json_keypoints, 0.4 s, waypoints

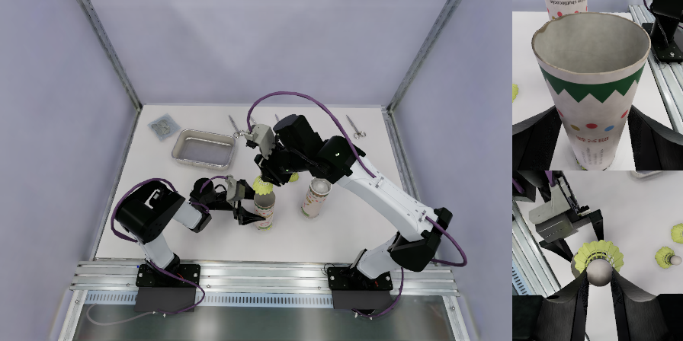R 215 -1 305, 31 65 -70, 90 -43 0, 21. L 194 6 126, -3 -100 0, -100 3 1, 64. Camera -171 16 963, 52 1 -86, 1 -100 -1
{"right": {"points": [177.6, -78.3, 388.7, 196.4, 8.1, 305.1, 233.0, -9.6, 304.9]}, "left": {"points": [198.5, 126.2, 125.2, 152.3, 7.7, 126.0, 236.5, 4.8, 125.3]}}

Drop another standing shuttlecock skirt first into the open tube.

{"right": {"points": [163.0, -88.0, 376.5, 181.1, -4.3, 290.2, 216.7, -21.3, 290.1]}, "left": {"points": [197.7, 126.1, 124.5, 157.6, 7.7, 124.6, 227.5, 4.7, 123.3]}}
